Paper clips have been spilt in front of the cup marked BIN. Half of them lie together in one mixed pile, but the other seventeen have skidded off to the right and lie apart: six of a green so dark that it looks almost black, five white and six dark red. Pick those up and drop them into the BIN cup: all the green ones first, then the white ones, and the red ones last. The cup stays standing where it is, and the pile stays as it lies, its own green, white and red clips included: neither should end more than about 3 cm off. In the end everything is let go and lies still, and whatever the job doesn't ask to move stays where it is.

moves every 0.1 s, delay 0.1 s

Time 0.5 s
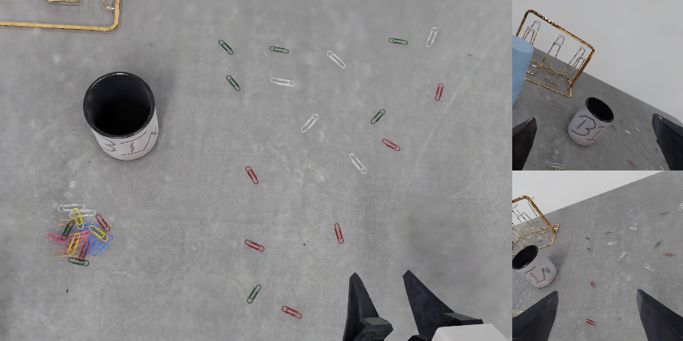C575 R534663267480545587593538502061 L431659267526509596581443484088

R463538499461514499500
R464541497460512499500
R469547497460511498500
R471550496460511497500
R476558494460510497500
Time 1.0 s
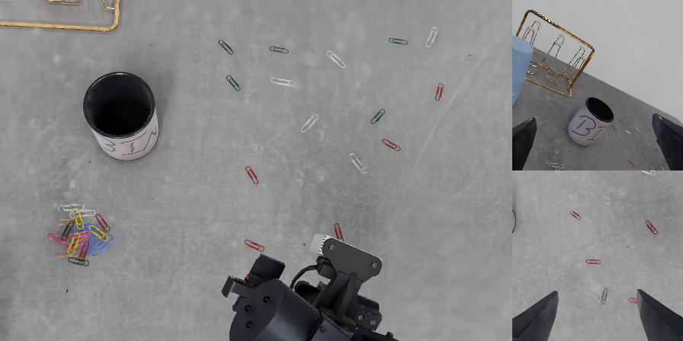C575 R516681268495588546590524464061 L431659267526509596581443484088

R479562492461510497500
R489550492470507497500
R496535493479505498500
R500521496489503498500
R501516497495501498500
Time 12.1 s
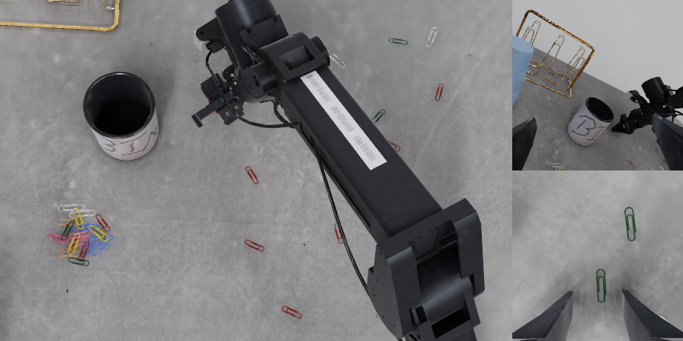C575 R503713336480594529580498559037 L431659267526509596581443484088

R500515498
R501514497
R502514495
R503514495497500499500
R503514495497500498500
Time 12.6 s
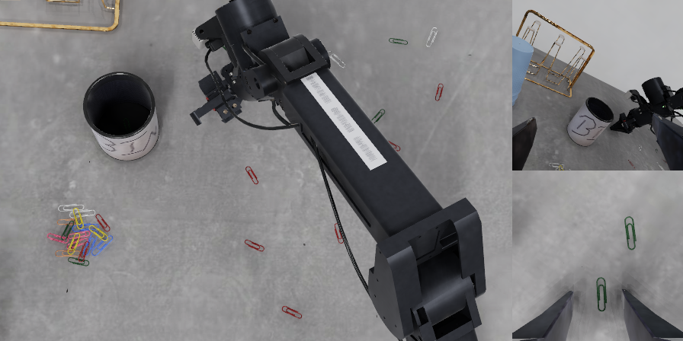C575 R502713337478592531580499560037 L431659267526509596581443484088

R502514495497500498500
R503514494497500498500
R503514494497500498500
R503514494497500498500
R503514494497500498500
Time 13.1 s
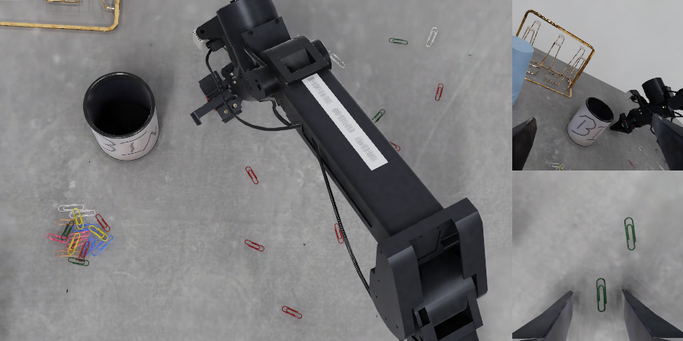C575 R502713337478592532580499560037 L431659267526509596581443484088

R503514494497500498500
R503514494497500497500
R503514494496500497500
R503514494496500497491
R503514494496500498491
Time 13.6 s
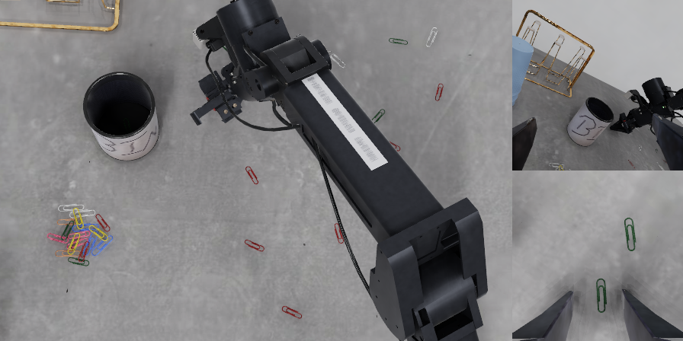C575 R502713337478592532580499560037 L431659267526509596581443484088

R504514494497500498482
R505514494497500497482
R505513494496500497484
R505513493496500497488
R506513494496500497490
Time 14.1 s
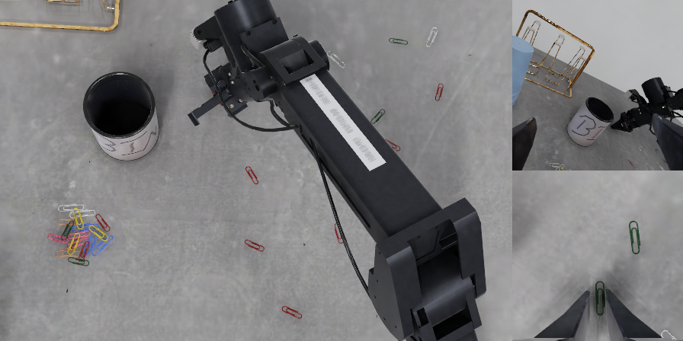C575 R501713337477592532580499560009 L431659267526509596581443484088

R507513494497501496494
R507496494499501498495
R507478494501500499495
R500453494504499502495
R491434497507498506495
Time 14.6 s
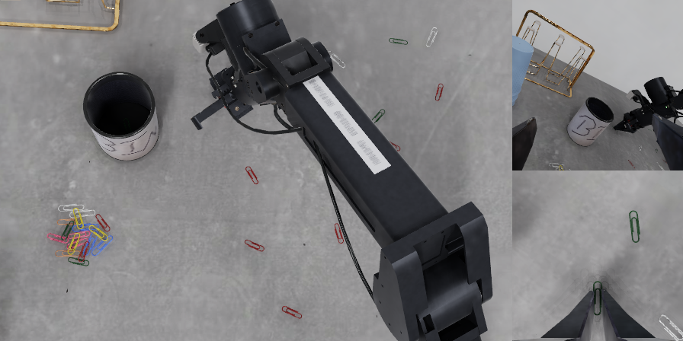C575 R502712335478593531580499560006 L431659267526509596581443484088

R478432491508497507495
R467439484506496506495
R453454477504495505495
R446465475503496504495
R445491474502498502495
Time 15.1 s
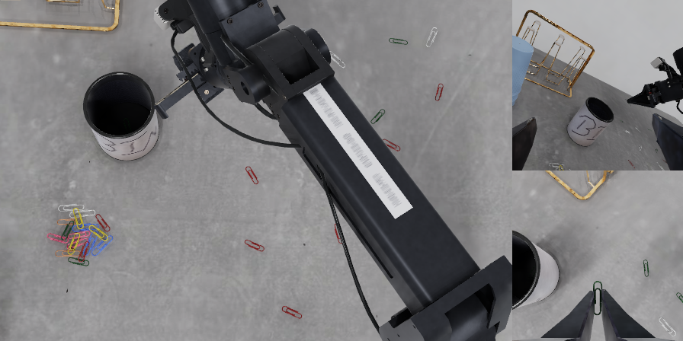C575 R488680330467585541576498565006 L431659267526509596581443484088

R446514475500499501495
R462524483
R477520492499500500495
R489511500
R493509502
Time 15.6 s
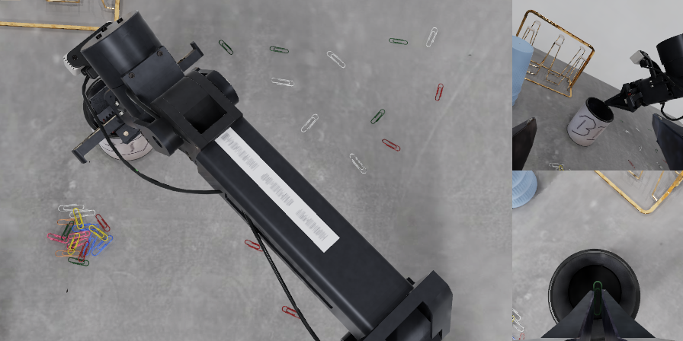C575 R468685320464585539573499569006 L431659267526509596581443484088

R495504501
R496501500
R498500501
hold
hold
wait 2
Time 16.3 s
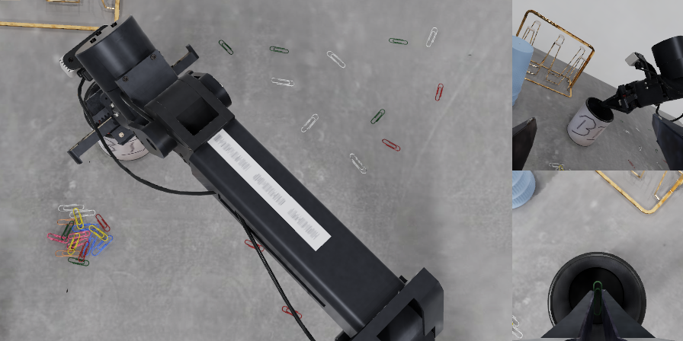C575 R467686320464584540573499568006 L431659267526509596581443484088

hold
hold
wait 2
R500499500500500500525
R500497500500500500525
R512487510502500501518
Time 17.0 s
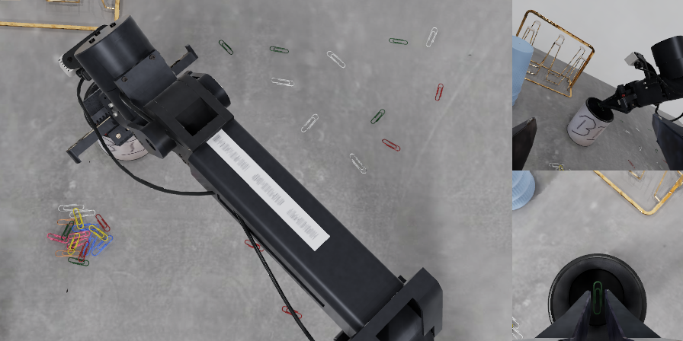C575 R467686321464584540574499568019 L431659267526509596581443484088

R524478519502501502500
R542477534503501503500
R552480543503501503500
R553503544
R549523540501499501500
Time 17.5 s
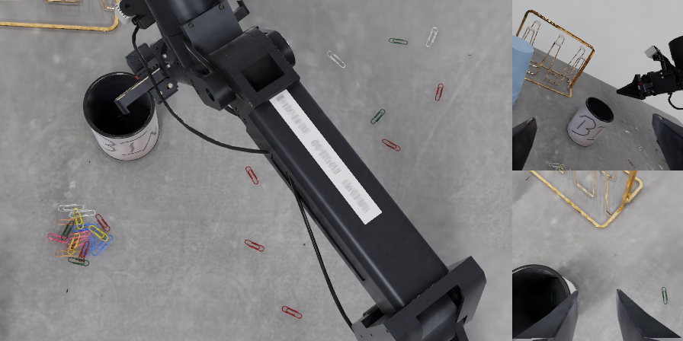C575 R483679335463581546576499565029 L431659267526509596581443484088

R538547532
R530556528499498500500
R518556519499498499500
R511553512
R503541505499498499500
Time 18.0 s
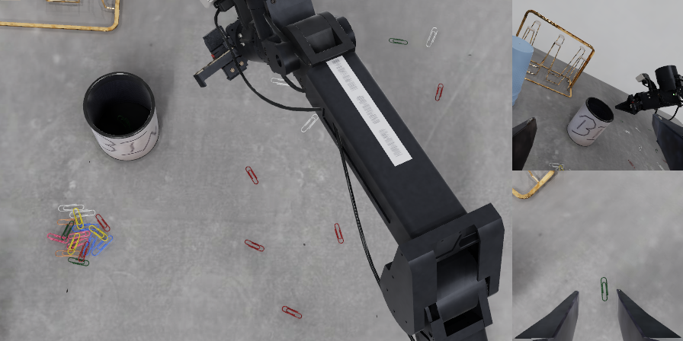C575 R500702348465583544577499564029 L431659267526509596581443484088

R500530504
R499520501499498500500
R499515501
R500513500499499499500
R500515499
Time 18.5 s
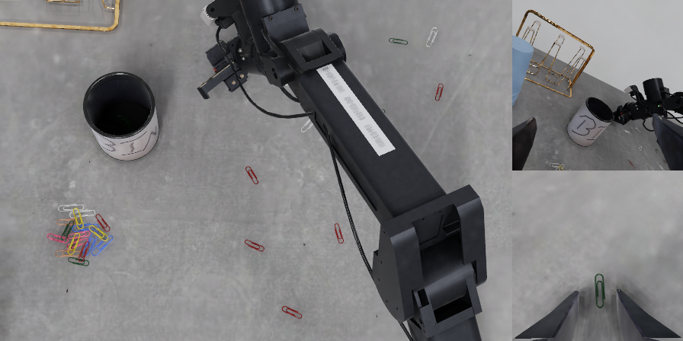C575 R500713350465583543576499565029 L431659267526509596581443484088

R501515497497499498500
R502514495496499498500
R504515492496500498500
R504515492496500497500
R504515492495499497500
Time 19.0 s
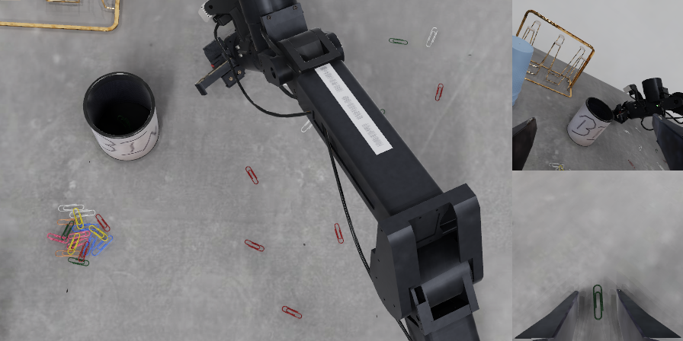C575 R499713351464581545576498565029 L431659267526509596581443484088

R504515492495499497500
R504515491495500497500
R504514491496500497500
R504515491496499497491
R504514491495499497491
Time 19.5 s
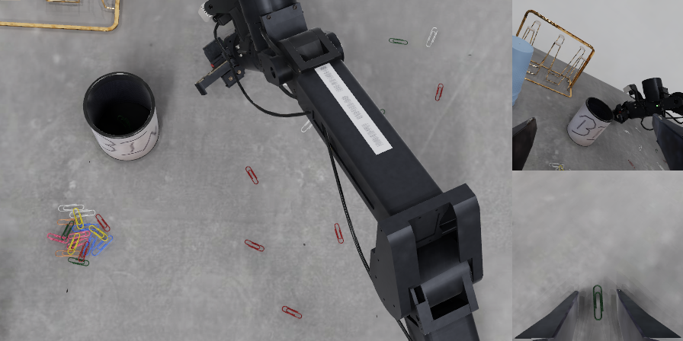C575 R499713351464581545576498565028 L431659267526509596581443484088

R505514492495500497483
R507514493496500497486
R507514494496500497488
R510514495496501496492
R510494495498501497494
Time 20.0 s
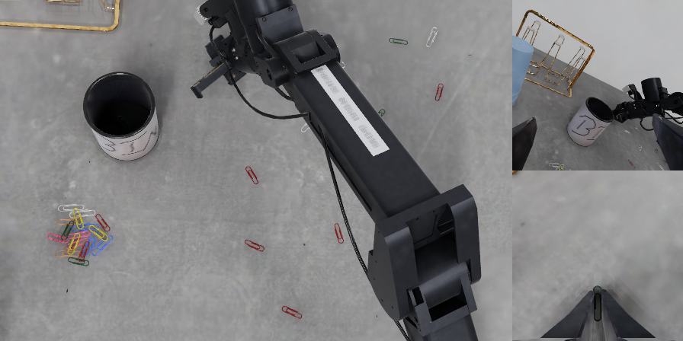C575 R497713350462581544575499566006 L431659267526509596581443484088

R509475495499500499495
R502451491500498500495
R490430489503496503495
R476429477502494503495
R467438467500493502495
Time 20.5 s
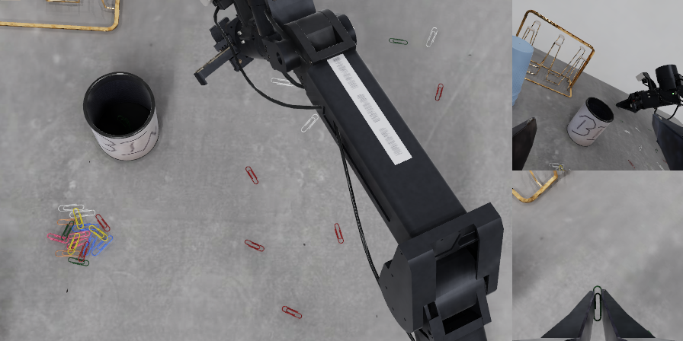C575 R498695348462581546575498566006 L431659267526509596581443484088

R457458457498492500495
R453471452497493498495
R451494452496495497495
R452512452495496496495
R468521467495498496495
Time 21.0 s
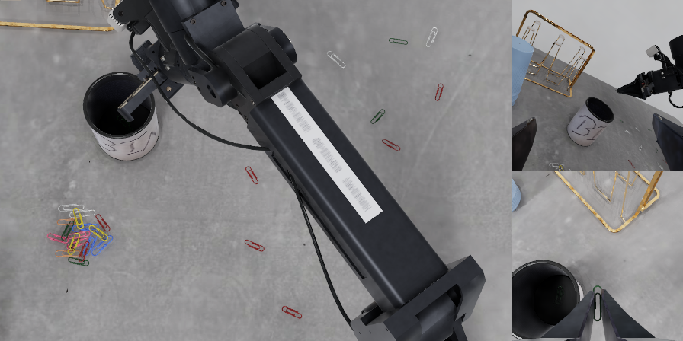C575 R475679329457581540566498575006 L431659267526509596581443484088

R482519481496499497495
R494515493498501498495
R497511495
R497505497
R498499498
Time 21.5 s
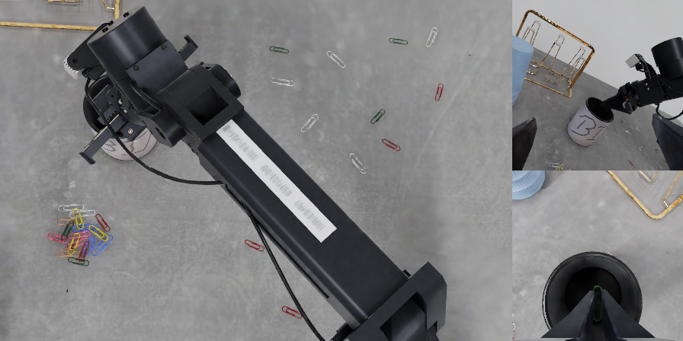C575 R467687321461585536565498576006 L431659267526509596581443484088

R500496500
R501496500
R501497500
R501497500
R501497500
R501496501
R501495500500500500525
R501494500500500500525
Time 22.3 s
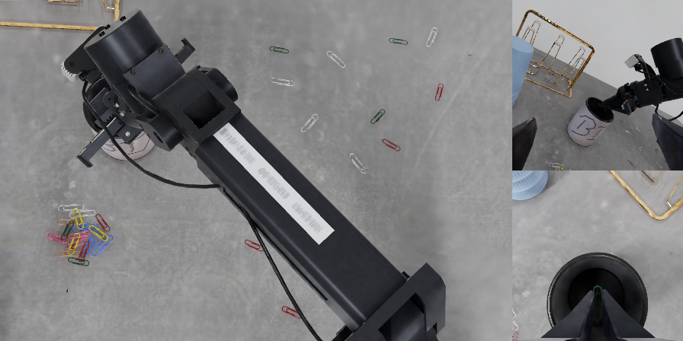C575 R467687321460584536565498576008 L431659267526509596581443484088

R515489507499499500519
R529483514499498499500
R548481525499496499500
R559481530499494499500
R563494530499492499500
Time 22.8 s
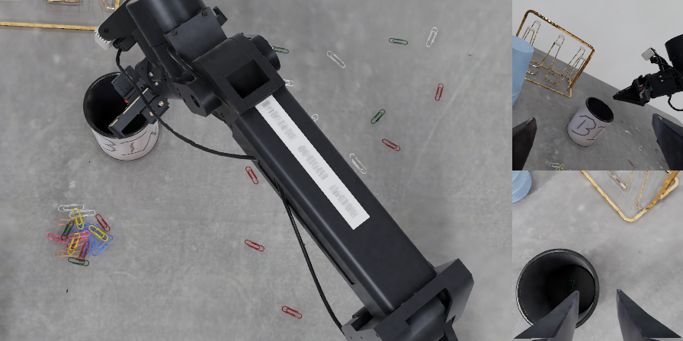C575 R475680326459584536565498576029 L431659267526509596581443484088

R562506528499491499500
R557523526498491499500
R553530525498490500500
R546545522498490501500
R540553519499490501500
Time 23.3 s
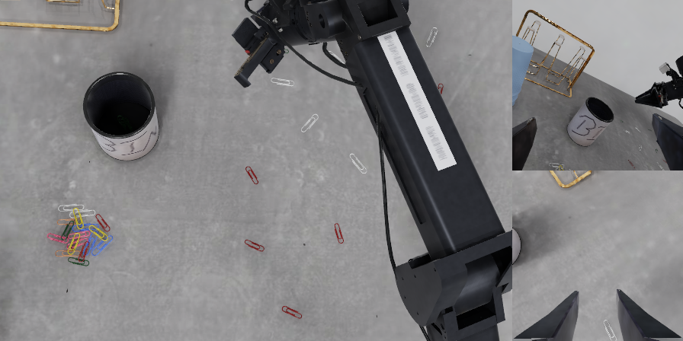C575 R508686343457585532557498582029 L431659267526509596581443484088

R525553514501492501500
R514551509501493502500
R502539504501494502500
R499530502501496502500
R497520500501497502500
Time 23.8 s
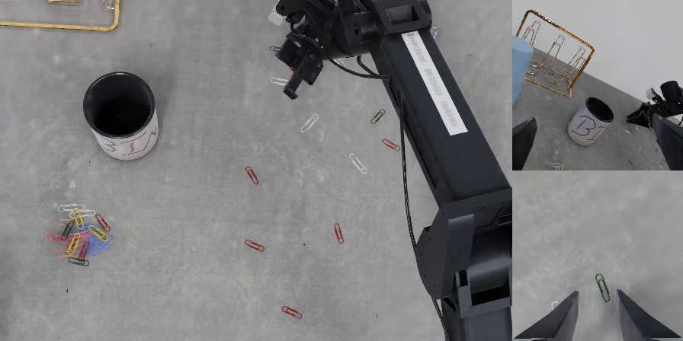C575 R519709348455585527551499586029 L431659267526509596581443484088

R497515500
R498514499
R498514498
R500513497
R501513495497500498500
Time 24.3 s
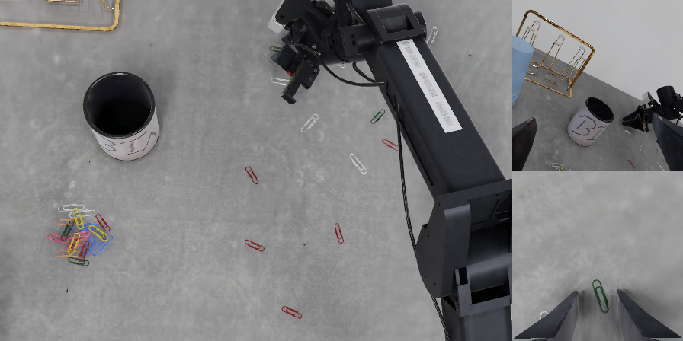C575 R518713350452582529549498587029 L431659267526509596581443484088

R502513494497500498500
R502513494497500498500
R502512494497500498500
R502513494496500497500
R502513494496500497500
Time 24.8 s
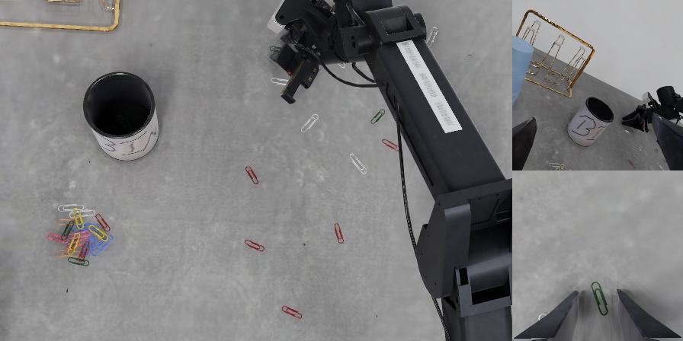C575 R518713350451582530549497587029 L431659267526509596581443484088

R503513493496500497500
R503513493497500498500
R503513493496500498500
R503513493496499498500
R502513493496499498500
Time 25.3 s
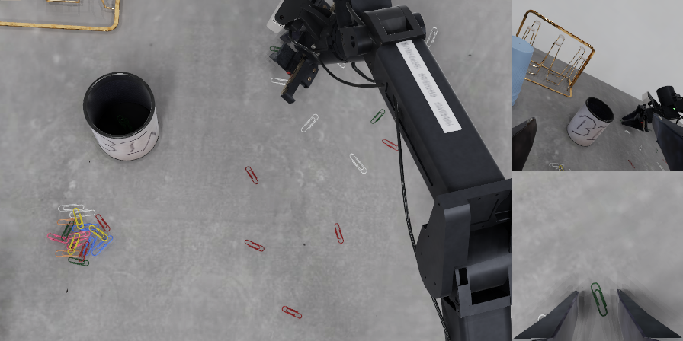C575 R518713350451582530549497587029 L431659267526509596581443484088

R503513493496500498500
R503513493496500498500
R503513493496500498491
R503512493496500498491
R503512493496500497483
R504512494497500497485
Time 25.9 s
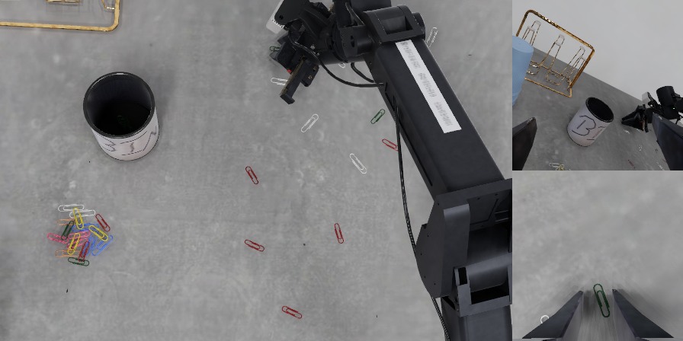C575 R517713350451582529549498587020 L431659267526509596581443484088

R505512495497500497488
R506512496497501497492
R506493496497502497493
R505475495497504497495
R495451491498509499495
